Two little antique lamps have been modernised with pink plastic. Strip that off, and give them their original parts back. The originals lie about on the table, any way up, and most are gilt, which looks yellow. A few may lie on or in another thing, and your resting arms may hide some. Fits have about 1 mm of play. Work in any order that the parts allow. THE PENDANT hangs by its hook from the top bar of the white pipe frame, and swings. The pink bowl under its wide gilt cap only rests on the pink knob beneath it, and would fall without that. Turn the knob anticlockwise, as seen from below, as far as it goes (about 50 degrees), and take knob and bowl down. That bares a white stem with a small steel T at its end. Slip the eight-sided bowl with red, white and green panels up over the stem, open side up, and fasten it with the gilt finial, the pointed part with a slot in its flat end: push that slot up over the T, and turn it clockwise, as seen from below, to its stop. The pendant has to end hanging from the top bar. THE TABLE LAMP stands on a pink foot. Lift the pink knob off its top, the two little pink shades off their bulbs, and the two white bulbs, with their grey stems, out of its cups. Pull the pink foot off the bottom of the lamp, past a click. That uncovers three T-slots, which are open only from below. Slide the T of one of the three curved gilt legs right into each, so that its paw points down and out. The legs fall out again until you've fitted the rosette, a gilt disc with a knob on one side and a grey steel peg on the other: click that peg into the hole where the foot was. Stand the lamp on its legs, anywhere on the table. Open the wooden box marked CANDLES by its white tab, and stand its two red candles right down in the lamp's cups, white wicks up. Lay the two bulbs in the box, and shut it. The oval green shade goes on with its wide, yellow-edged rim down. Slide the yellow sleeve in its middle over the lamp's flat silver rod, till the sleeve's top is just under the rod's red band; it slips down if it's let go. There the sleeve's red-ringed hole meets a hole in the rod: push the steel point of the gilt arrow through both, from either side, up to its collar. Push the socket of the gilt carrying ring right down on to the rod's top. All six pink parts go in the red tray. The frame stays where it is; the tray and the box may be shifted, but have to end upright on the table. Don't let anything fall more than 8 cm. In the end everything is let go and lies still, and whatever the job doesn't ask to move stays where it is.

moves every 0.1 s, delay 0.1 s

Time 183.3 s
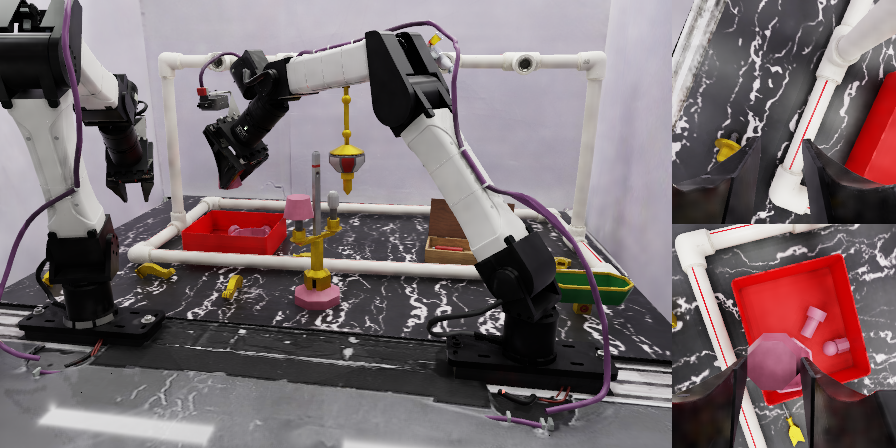C518 R443557494434565538543491590045 L395567505484570570597498524037

R466517567505519521490
R469506564508517522490
R484512550507514516490
R497521536505512510490
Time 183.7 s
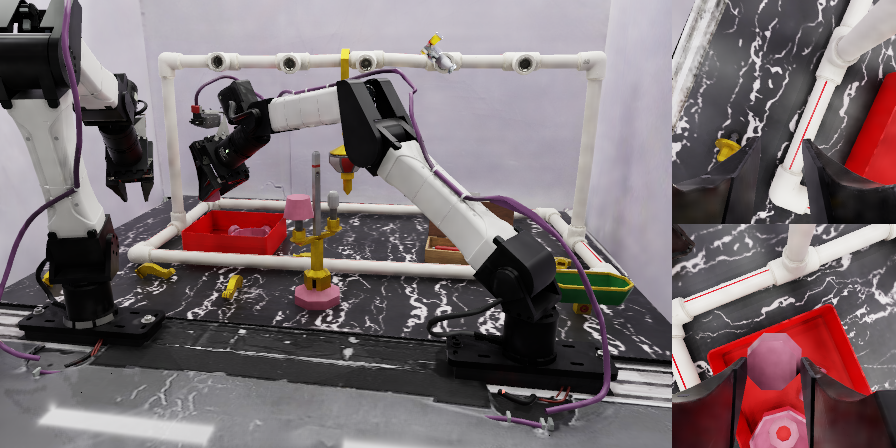C518 R430566508429552546553498585045 L395567505484570570597498524037

R505529525503510505490 L500502498
R508537520501509502490 L500502499
R509542518501508501490 L500502499
R509544517500508500490 L500502499
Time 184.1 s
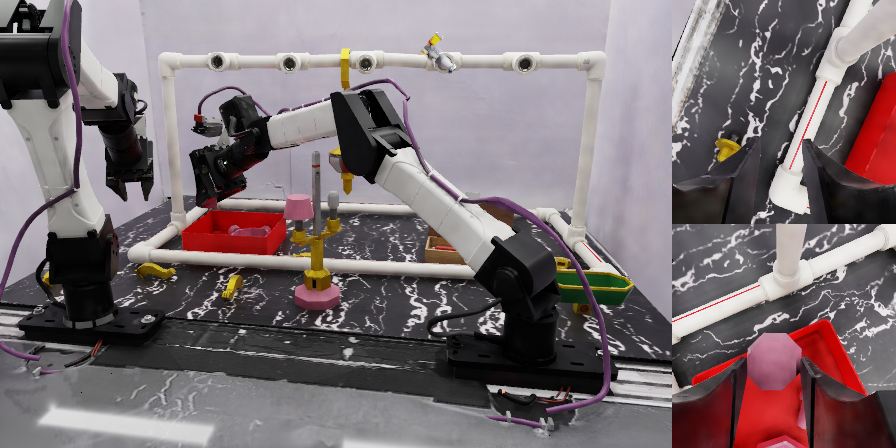C518 R428571511427547549555499583045 L395566505484570570597498524037

R511550515499508499490 L501502499
R513553514498508497490 L500502499
R514543513498508497516 L500502499
R513531514499508498516 L501502499
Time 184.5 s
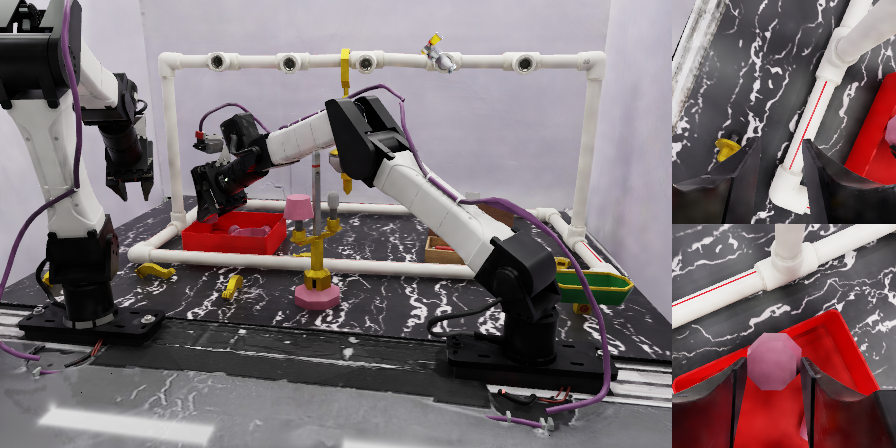C518 R428578511427548549556500583045 L395566505484570570597498524037

R514527513499508498514 L500502499
R514526513499508498500 L500502499
R514526513499508498500 L500502499
R514524513499508498500 L500502499
